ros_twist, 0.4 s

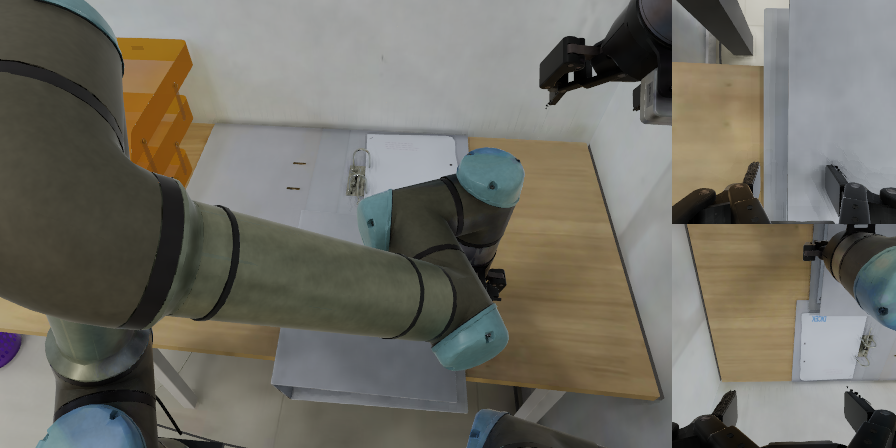R 383 -237 428, 48 -1 -88, 2 100 0, 87. L 314 -123 62, 0 1 -100, 0 100 1, 56. Camera -88 0 774, 62 9 -78, 9 -99 -5

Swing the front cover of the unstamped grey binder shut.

right_twist: {linear: {x: 0.000, y: 0.000, z: 0.000}, angular: {x: 0.00, y: 0.00, z: 0.00}}
right_gripper: {position: 0.087}
left_twist: {linear: {x: -0.001, y: -0.002, z: -0.001}, angular: {x: 0.00, y: 0.00, z: 0.00}}
left_gripper: {position: 0.056}
